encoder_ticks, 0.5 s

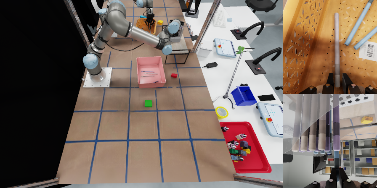R joints 93 -52 79 -165 -30 141, 761 30 325, 32 88 -34, -94 34 0, 7. L joints -61 -113 -116 -49 72 -246, 533 415 19, 4 -34 -94, -99 -11 0, 17. Camera 420 -1111 979, 0 49 -87, 100 -1 -1
3101,1459,2947,175,1704,3651,7,1348,764,728,1494,2862,-754,17

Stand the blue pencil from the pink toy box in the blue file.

3101,1466,2949,167,1704,3651,0,1348,764,728,1494,2862,-754,17
